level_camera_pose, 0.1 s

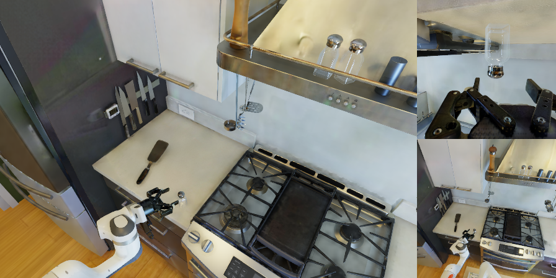R -160 1064 703, 80 15 58, -58 -1 81, 80. Camera 1164, 0 70 71, 100 0 0
R460766426580515558442499581080

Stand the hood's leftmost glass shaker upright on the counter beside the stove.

R457764421579527555442500582080
